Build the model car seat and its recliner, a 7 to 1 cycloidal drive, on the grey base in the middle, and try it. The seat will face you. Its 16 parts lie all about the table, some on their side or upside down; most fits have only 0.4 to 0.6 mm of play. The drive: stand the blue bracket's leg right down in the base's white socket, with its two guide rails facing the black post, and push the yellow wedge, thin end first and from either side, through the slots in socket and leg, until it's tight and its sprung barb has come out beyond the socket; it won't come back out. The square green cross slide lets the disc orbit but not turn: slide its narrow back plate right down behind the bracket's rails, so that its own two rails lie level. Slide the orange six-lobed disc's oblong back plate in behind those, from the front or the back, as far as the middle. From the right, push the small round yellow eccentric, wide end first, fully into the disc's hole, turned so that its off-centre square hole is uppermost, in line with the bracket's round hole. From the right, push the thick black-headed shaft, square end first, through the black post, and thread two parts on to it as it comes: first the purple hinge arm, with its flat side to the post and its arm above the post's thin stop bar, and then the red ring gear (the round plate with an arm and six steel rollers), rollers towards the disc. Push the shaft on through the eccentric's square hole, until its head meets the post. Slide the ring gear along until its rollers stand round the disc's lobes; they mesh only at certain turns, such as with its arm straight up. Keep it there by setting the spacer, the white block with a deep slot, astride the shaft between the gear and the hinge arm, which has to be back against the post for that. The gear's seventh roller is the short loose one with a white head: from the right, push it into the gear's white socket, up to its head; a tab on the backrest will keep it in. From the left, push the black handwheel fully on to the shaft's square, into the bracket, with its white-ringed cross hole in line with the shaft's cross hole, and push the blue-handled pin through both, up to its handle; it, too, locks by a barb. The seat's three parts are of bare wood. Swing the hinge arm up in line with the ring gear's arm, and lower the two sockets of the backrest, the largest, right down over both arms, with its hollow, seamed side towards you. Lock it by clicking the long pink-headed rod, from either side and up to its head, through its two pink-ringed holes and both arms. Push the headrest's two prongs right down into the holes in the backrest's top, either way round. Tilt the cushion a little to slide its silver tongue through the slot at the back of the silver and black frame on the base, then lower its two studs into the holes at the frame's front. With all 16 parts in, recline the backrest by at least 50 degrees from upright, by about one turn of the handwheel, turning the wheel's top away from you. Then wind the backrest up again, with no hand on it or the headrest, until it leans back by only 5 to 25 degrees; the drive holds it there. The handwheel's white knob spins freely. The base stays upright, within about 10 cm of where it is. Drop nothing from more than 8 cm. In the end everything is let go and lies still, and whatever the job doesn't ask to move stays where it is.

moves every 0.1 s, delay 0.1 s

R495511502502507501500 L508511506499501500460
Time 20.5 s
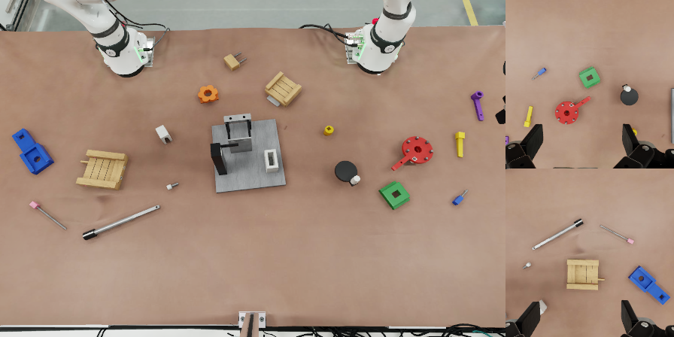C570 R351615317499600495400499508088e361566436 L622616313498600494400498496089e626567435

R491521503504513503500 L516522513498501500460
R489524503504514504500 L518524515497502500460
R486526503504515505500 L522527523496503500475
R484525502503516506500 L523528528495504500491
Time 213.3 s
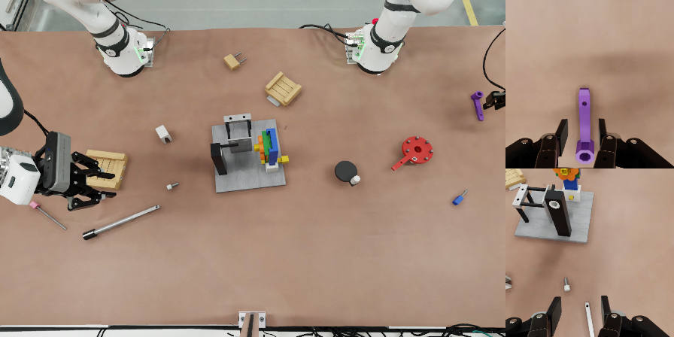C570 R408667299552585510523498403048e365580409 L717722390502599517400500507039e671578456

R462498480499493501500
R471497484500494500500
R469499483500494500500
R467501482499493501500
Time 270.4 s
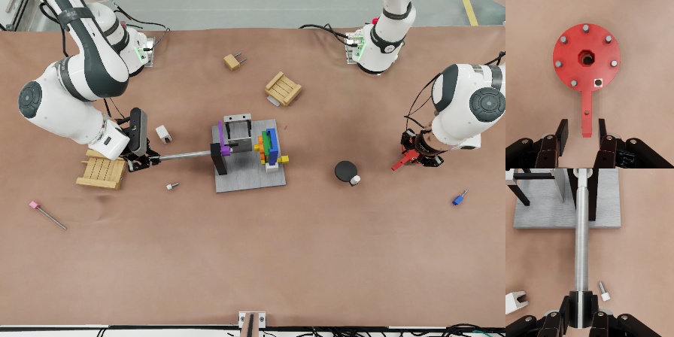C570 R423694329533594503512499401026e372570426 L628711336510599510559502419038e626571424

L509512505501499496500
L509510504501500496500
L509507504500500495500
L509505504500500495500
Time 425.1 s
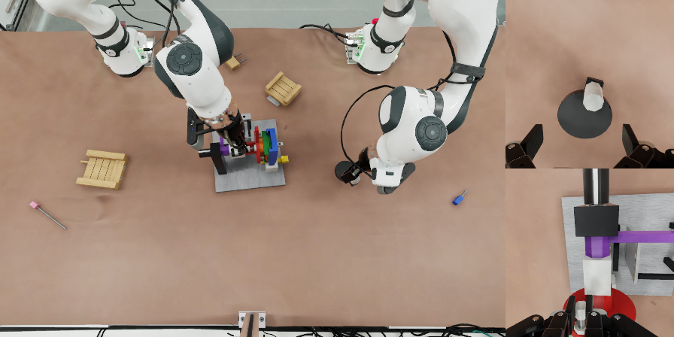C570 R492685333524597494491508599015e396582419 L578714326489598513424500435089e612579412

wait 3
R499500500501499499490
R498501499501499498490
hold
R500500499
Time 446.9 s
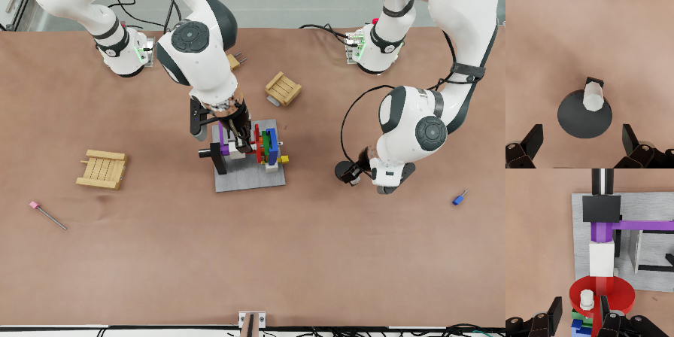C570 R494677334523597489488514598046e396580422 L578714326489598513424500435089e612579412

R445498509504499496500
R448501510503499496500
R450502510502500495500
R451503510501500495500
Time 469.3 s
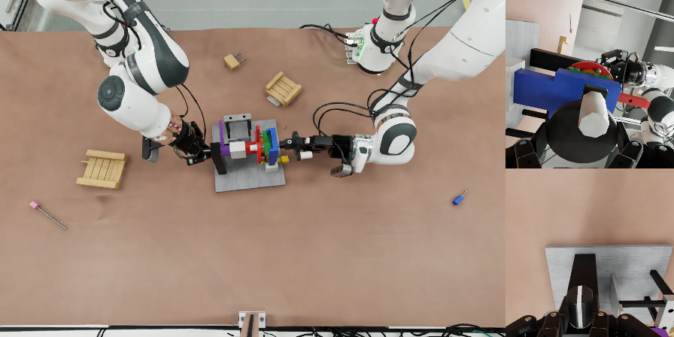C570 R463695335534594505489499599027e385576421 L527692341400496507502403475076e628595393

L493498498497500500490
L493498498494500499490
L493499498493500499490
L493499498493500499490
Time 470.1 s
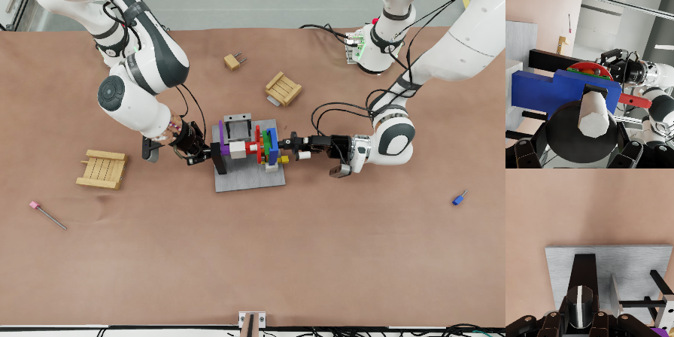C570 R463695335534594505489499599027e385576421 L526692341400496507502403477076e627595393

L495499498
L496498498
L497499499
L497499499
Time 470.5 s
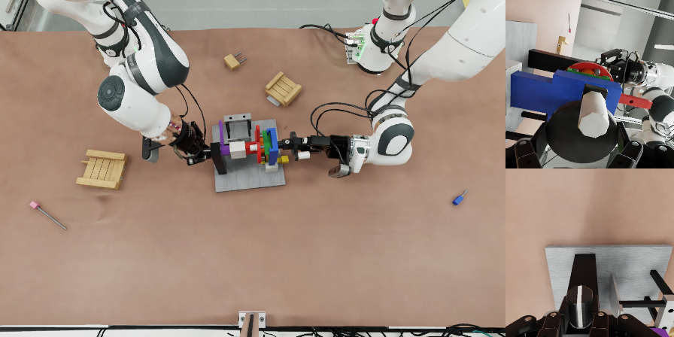C570 R463695335534594505489499599027e385576421 L525692341400496508502403477076e627595393

L498499499
L498499499
L499499499
hold
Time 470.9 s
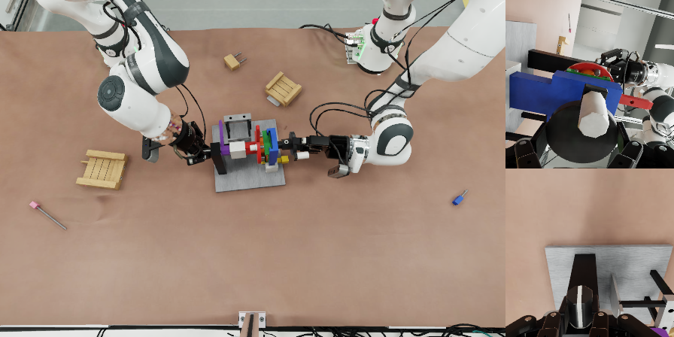C570 R463695335534594505489499599027e385576421 L524692341400496508502403478076e627595393

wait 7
L500499499501499500490
L499499499503499500490
L498499499504500500490
L498499499505500500490
L497499499502500500490
L496499499499500500490
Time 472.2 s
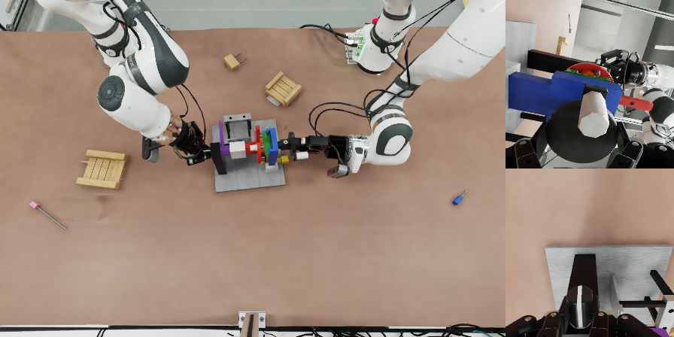C570 R463695335534594505489499599027e385576421 L524691340400496507502403477076e627595393

L496499499497500500490
L495499499495500499490
L495499499496500500490
L494499499498500500490
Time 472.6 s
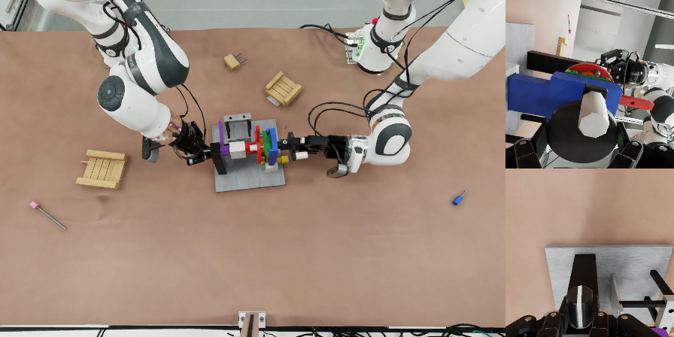C570 R463695335534594505489499599027e385576421 L523691340400497507502402479076e626595393

L493499498502500500490
L493499498505500500490
L492499498506500500490
L491499498507500500490
L490499498503500500490
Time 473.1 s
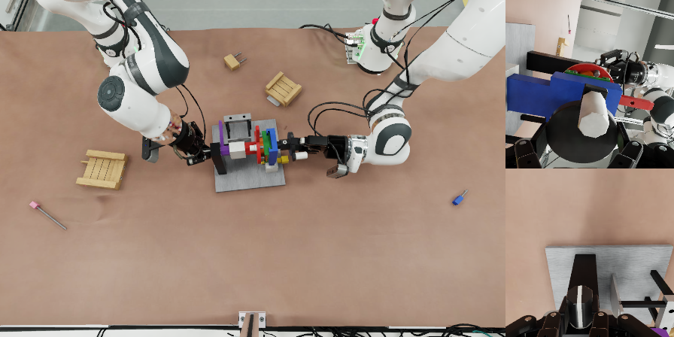C570 R463695335534594505489499599027e385576421 L523691340400496507502402478076e626595393

L489499498500500500490
L489500498
L490500498
L490500498
L490500499
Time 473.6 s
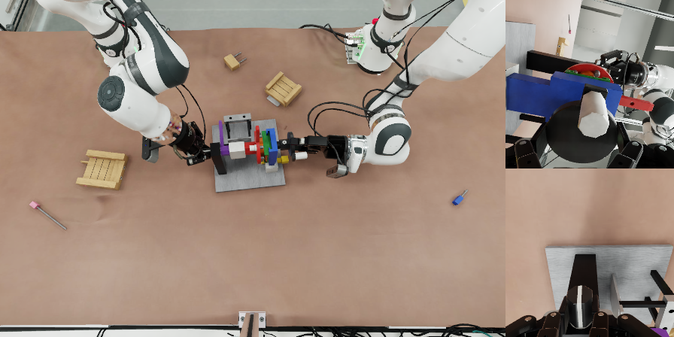C570 R463695335534594505489499599027e385576421 L523691340400496507502403477076e626595393

L493500499
L496500499
hold
hold
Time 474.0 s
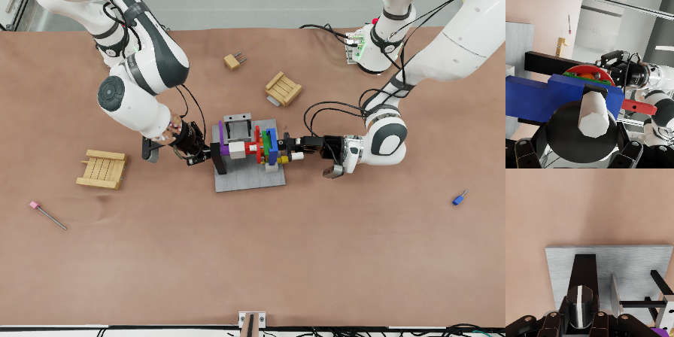C570 R463695335534594505489499599027e385576421 L520691340400497507502403478076e625596392

L502500500
L502500500
L502500500
L502500500
L502500500
L502500500
L502500500
L502500500
L501500499
L500500499
L500500499500500500514
L500500499500500500513
L500500499500500500513
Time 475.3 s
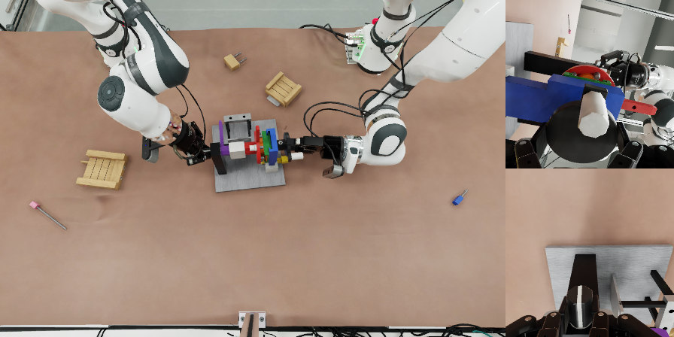C570 R463695335534594505489499599027e385576421 L520691340400496507502403477079e625596392

L500501499500500499507
L500505501
L500505502
L500505502
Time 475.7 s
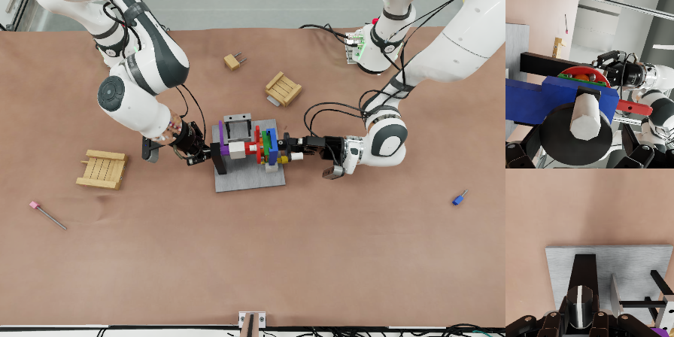C570 R463695335534594505489499599027e385576421 L520690339400495507503402478089e625596392

L500505502
L500505503
L500504503
L499503503
L499502503
L499500502
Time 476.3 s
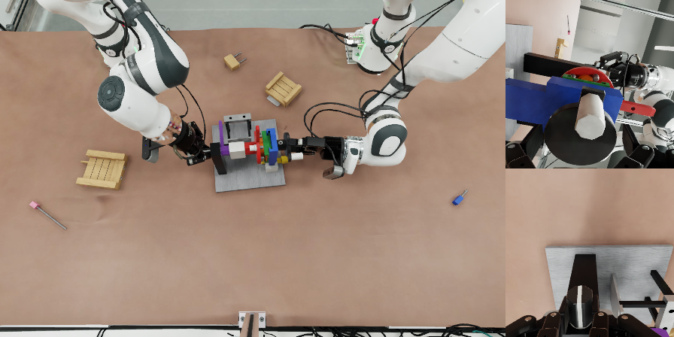C570 R463695335534594505489499599027e385576421 L520691339400496507502403478089e625596392

hold
hold
L515499500
L530500499
L541499499
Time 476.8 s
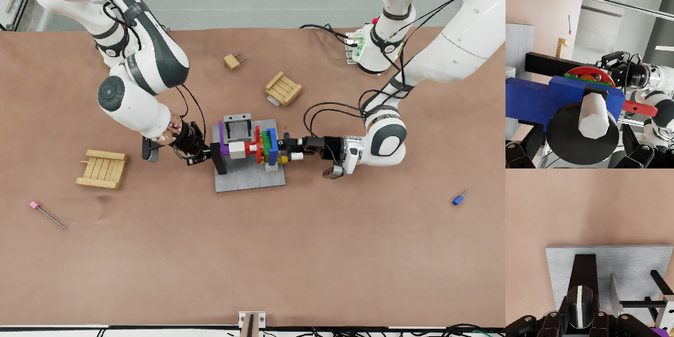C570 R463695335534594505489499599027e385576421 L521692339400497506501403478089e625596392

L549481500504502496460
L552463502509504492460
L544443504514504486460
L534429506516505482467
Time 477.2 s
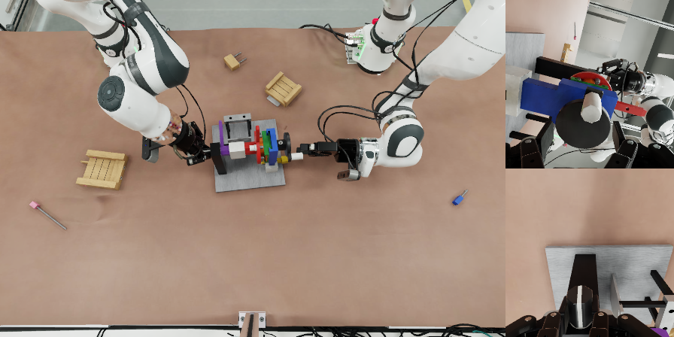C570 R463695335534594505489499599027e385576421 L532690335400501505498404471061e628592396

L525424510517504479484
L520426512517503477491
L522432510517501476500
L525438508518500476500
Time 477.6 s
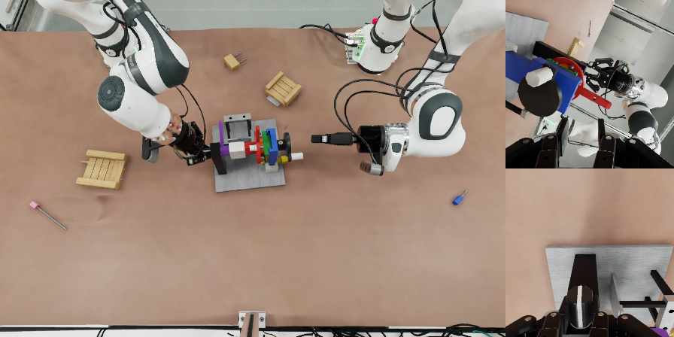C570 R463695335534594505489499599027e385576421 L539668334402516509481413454037e627577413

L534445503518499476500
L541450497518498476500
L550457490517497477500
L556461486518497478500
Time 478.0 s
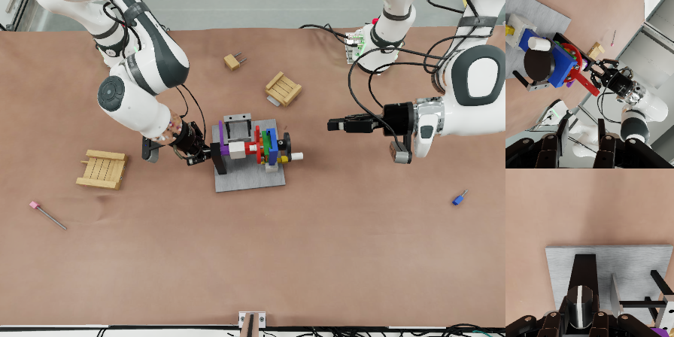C570 R463695335534594505489499599027e385576421 L547650333408537512464430438037e625569430

L557471485516497480500
L556479485515497482500
L550485487514498484500
L549490488513498484500
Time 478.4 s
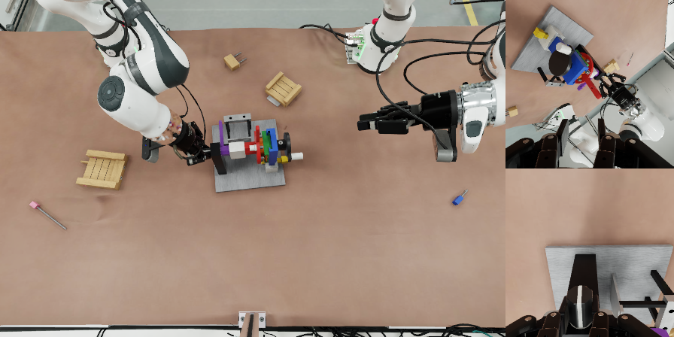C570 R463695335534594505489499599027e385576421 L562641328416552513457448426037e626567434

L550492486513497484500
L549495484513497485500
L551497483513497485500
L553500482513497484500
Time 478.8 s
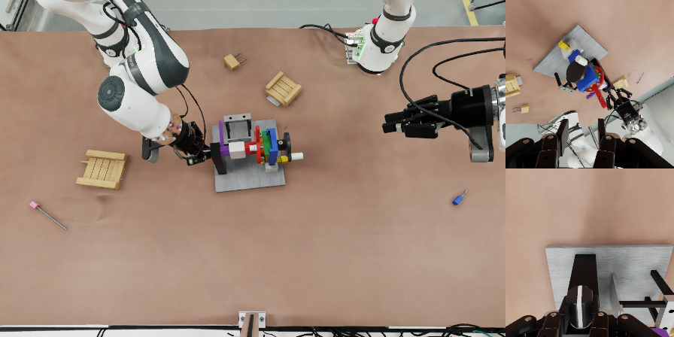C570 R463695335534594505489499599027e385576421 L574637325423562514455463419037e627568433

L551501482513497484500
L552502481513496484500
L554502481513495483500
L553503481512495484500
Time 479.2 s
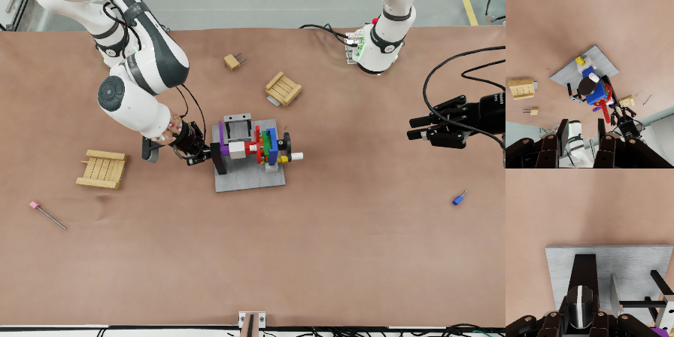C570 R463695335534594505489499599027e385576421 L587637321432571517456478413037e630569428

L555503481512494484500
L556504481512494483500
L555504483512494483500
L556505482511494483500
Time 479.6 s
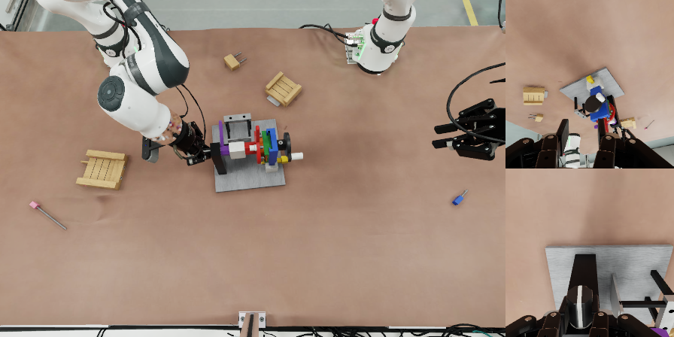C570 R463695335534594505489499599027e385576421 L600637316441579519460493408037e632572422

L557506482511493482500
L555507482511493483500
L556509482510492482500
L556512482510492482500
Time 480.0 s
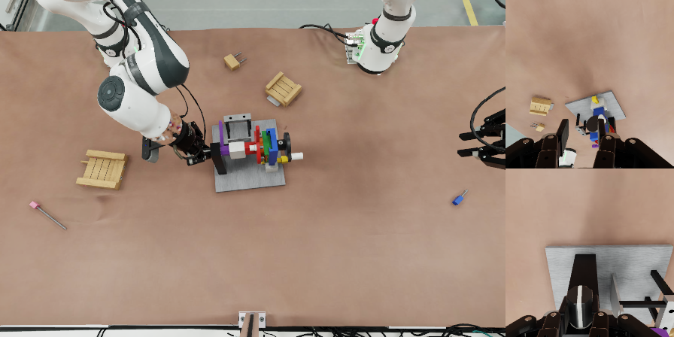C570 R463695335534594505489499599027e385576421 L614638311452585521468506405037e634576415

L554513483510492482500
L553516484510491482500
L553518483509491481500
L551519484509491481500
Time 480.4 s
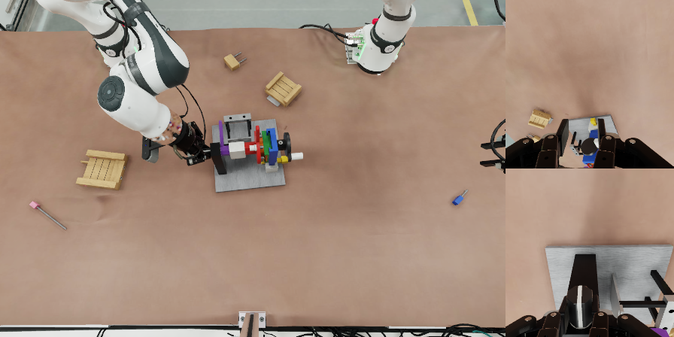C570 R463695335534594505489499599027e385576421 L627642306462590523478516404037e636581408

L550523486508491481500
L549526486508491480500
L547527488508491481500
L544531489507490480500
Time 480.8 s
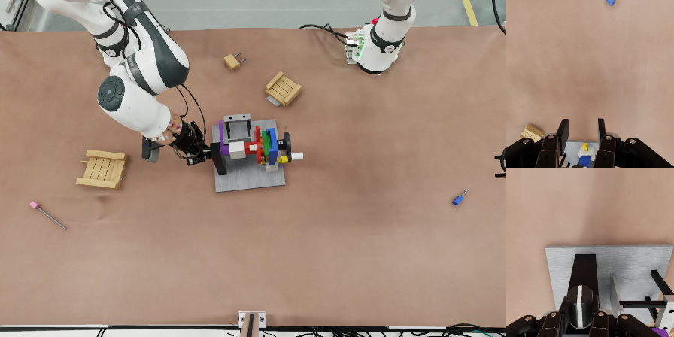C570 R463695335534594505489499599027e385576421 L639649302474593526491524403037e637587402

L543534489506490480500
L540535490505490480500
L537538490505490480500
L535541492504489479500
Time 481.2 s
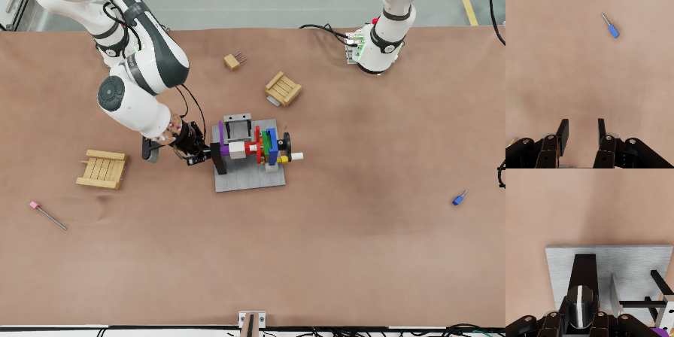C570 R463695335534594505489499599027e385576421 L648659299486595528504529404037e636591397

L532541494504490480500
L528544497503490479500
L526546499503490479500
L524544501503490480500
